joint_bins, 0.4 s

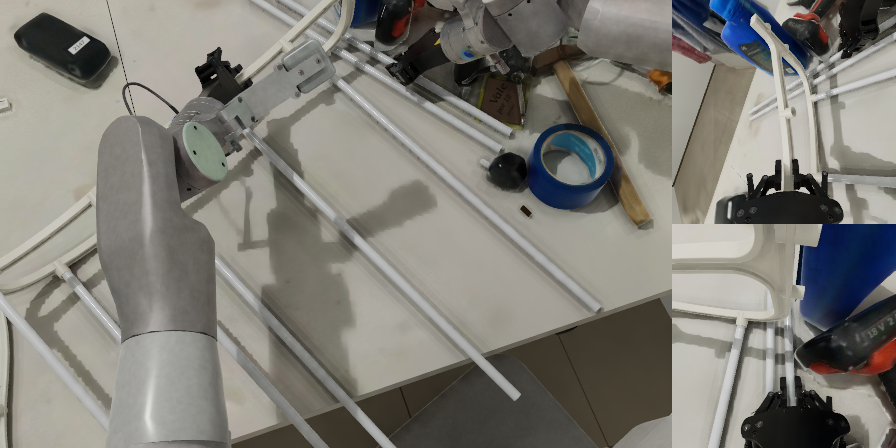R joints 44 40 -58 -75 73 43 -17, 576 -245 14, 56 14 -82, 24 -97 -1, 11. L joints -57 18 61 -58 6 7 -35, 641 -27 108, 54 -61 -58, -76 -6 -65, 14. Camera 191 195 800, 30 -25 -92, -64 -76 0

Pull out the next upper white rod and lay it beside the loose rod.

129 128 127 128 127 128 130 86 128 128 128 128 128 128 128 153
